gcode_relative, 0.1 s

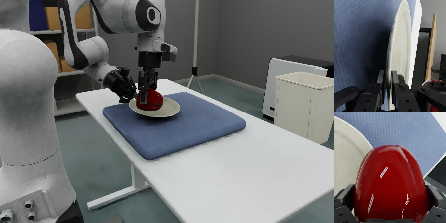R 367 -66 144, -18 -17 -97, -68 -69 24, 75. L 395 82 96, 38 -84 -38, 17 -34 92, 7. Camera 8 -799 436, 47 79 -38, 86 -51 0

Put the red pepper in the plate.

T1 G91 G1 X4.5 Y8.5 Z-0.5 A1.1 B-0.9 C5.2 S35.3
T2 G91 G1 X-6.9 Y-1.9 Z-3.6 A0.0 B0.0 C0.0 S0.1
